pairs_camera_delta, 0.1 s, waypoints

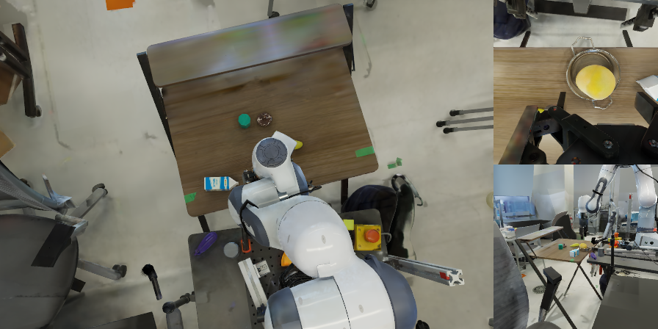R 64 34 1272, 1 18 98, -97 25 -3, 88. Camera 1367, -1 -18 -98

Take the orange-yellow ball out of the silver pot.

position x=-1 y=+3 z=+25 rotation rx=-0.7 ry=+0.2 rz=-0.3
